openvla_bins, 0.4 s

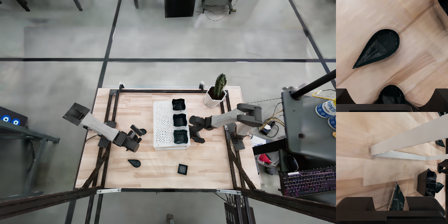R 104 148 1060, -65 58 50, -72 -26 -64, 13. L -255 235 1027, 22 13 97, 76 60 -25, 48. Camera 1051, 0 -39 -92

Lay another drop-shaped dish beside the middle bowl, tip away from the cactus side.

150 128 126 126 131 123 86 128 127 126 128 128 128 117
